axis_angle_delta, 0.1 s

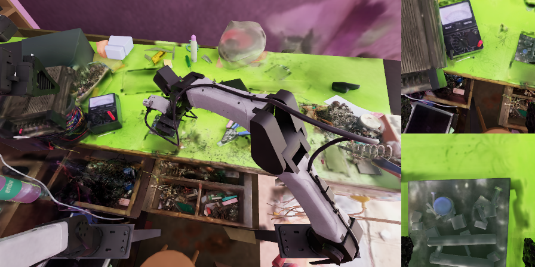R 378 142 17, 10 44 -89, 97 -26 -2, 93. L 271 353 304, 47 -1 -88, 0 -100 1, 94. Camera 30 16 544, 50 -1 -87, 0 -100 1

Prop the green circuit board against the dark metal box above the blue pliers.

right position: -0.4 0.2 -0.5; rotation: -0.56 0.39 0.74 0.6; gripper: 9.4
left position: 0.0 0.0 0.0
